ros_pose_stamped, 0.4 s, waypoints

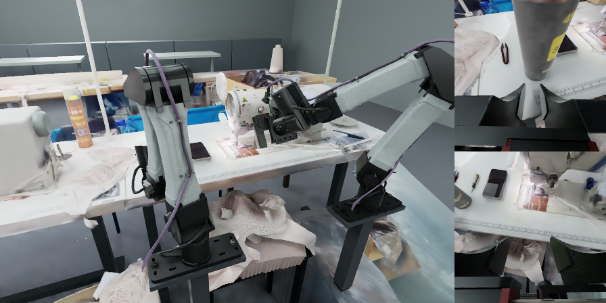R 275 -69 125, 87 12 -49, 15 -99 2, 86. L 338 262 43, 94 -27 -23, -28 -96 0, 30. Camera -394 322 480, 83 -31 -46, -35 -94 0
right_pose: {position: {x: 0.2754, y: -0.0690, z: 0.1247}, orientation: {x: -0.860, y: -0.069, z: -0.506, w: 0.030}}
right_gripper: {position: 0.0862}
left_pose: {position: {x: 0.3377, y: 0.2620, z: 0.0432}, orientation: {x: 0.775, y: -0.111, z: 0.616, w: 0.087}}
left_gripper: {position: 0.0300}

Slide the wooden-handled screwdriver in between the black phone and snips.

right_pose: {position: {x: 0.2753, y: -0.0689, z: 0.1248}, orientation: {x: -0.860, y: -0.069, z: -0.505, w: 0.030}}
right_gripper: {position: 0.0870}
left_pose: {position: {x: 0.3157, y: 0.2587, z: 0.0335}, orientation: {x: 0.790, y: -0.120, z: 0.593, w: 0.102}}
left_gripper: {position: 0.0304}
